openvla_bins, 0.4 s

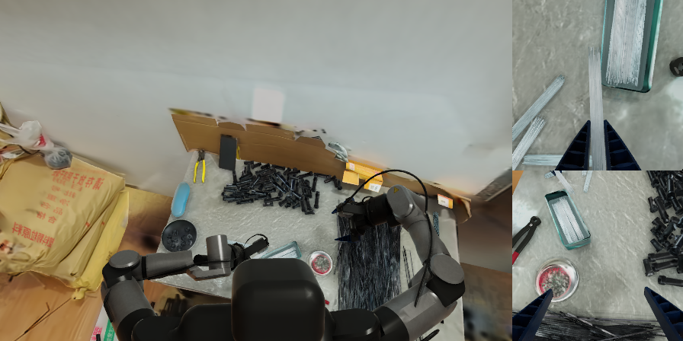R 292 199 1203, -60 39 70, 0 -87 49, 98. L -25 342 1247, 34 26 90, 53 74 -41, 13. Camera 1313, 2 -49 -87

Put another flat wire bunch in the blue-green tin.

128 128 128 128 128 128 246 139 127 128 124 135 128 0
